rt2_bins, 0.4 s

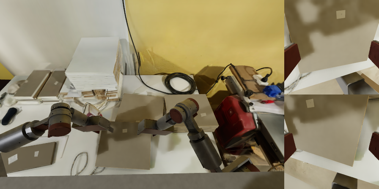R 375 -17 231, 18 37 -91, 4 -93 -37, 84. L 392 214 238, 15 -32 -93, -9 -95 31, 82. Base. Head 0 50. Camera 58 3 935, 65 0 -76, -2 -100 -1

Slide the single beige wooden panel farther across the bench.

0 117 127 90 125 115 123 0 119 155 80 124 112 123 0 128 128 128 128 128
